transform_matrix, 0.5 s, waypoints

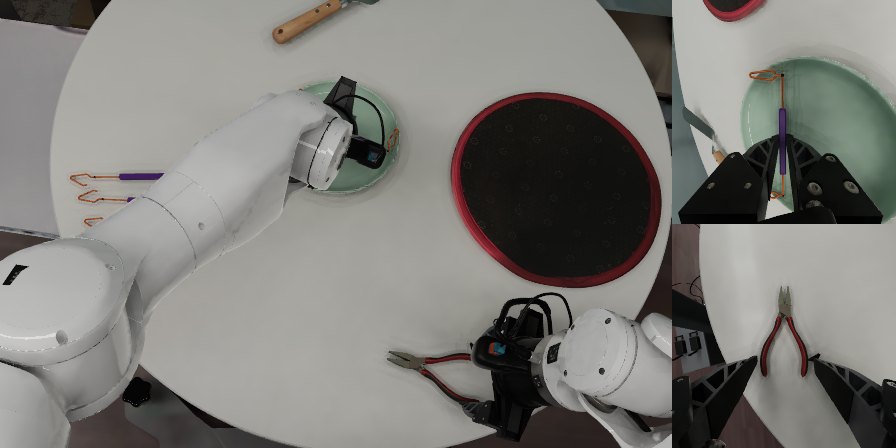R 270 -212 31, 10 32 -94, 95 -30 0, 72. L 617 -52 28, 51 -24 -83, -75 36 -56, 7. Camera 148 0 865, 36 -5 -93, -2 -100 5
right matrix: 0.285 0.953 0.102 0.270 0.898 -0.303 0.319 -0.212 0.335 0.000 -0.942 0.031; gripper: 0.072
left matrix: -0.430 -0.748 0.505 0.617 -0.903 0.359 -0.237 -0.052 -0.004 -0.558 -0.830 0.028; gripper: 0.007

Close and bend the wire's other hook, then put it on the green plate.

right matrix: 0.285 0.953 0.102 0.270 0.898 -0.303 0.319 -0.212 0.335 0.001 -0.942 0.031; gripper: 0.023
left matrix: -0.431 -0.748 0.504 0.614 -0.902 0.360 -0.237 -0.052 -0.004 -0.557 -0.830 0.033; gripper: 0.026
